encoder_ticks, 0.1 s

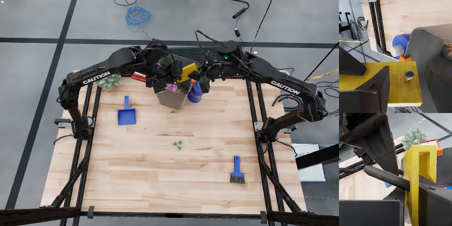R joints -25 81 82 -31 -15 9, 152 -59 341, 15 86 -48, 92 -30 -25, 4. L joints 22 101 112 -55 8 108, 146 3 318, 13 -69 -71, 6 72 -69, 34. Camera -312 22 1031, 40 0 -92, 2 -100 0
1758,2965,2984,1693,1879,2150,4,2300,3194,3318,1422,2134,3278,34

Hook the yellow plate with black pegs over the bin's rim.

1758,2965,2984,1693,1879,2150,0,2300,3197,3315,1431,2133,3277,33
